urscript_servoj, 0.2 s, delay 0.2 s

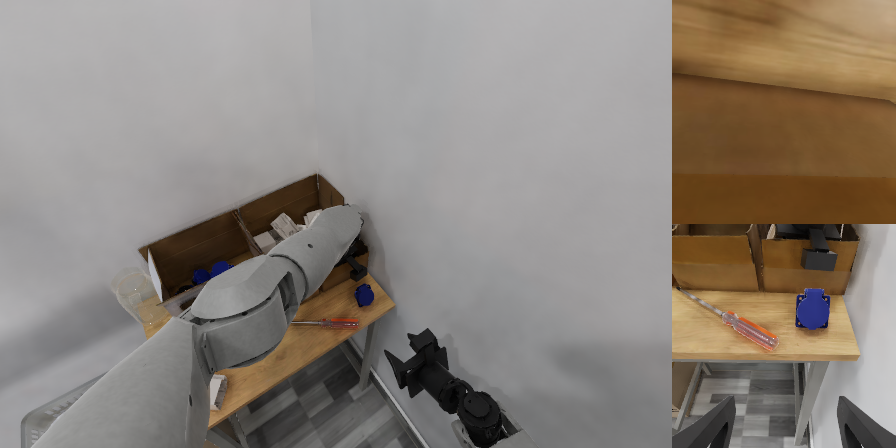R joints 22 -18 17 109 -4 -17 12, 445 -79 107, 76 49 -42, 55 -84 1, 63. L joints 57 3 -81 -24 -41 -17 67, 714 80 20, 1 22 -98, -67 72 15, 15. Torso joints -205. Base. Camera 158 58 836, 67 1 -75, 1 -100 0
servoj([0.3850, -0.3192, 0.2901, 1.9053, -0.0737, -0.2934, 0.2124]) # right
rq_move(76) # right
servoj([0.9980, 0.0441, -1.4074, -0.4153, -0.7229, -0.3034, 1.1657]) # left
rq_move(212) # left
set_torso([-0.205])
set_base([0.000, 0.000, 0.0000])

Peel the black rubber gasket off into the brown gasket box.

rq_move(73) # right
servoj([0.9924, 0.1031, -1.4099, -0.5319, -0.7310, -0.2461, 1.1841]) # left
rq_move(214) # left
set_base([0.000, 0.000, 0.0005])
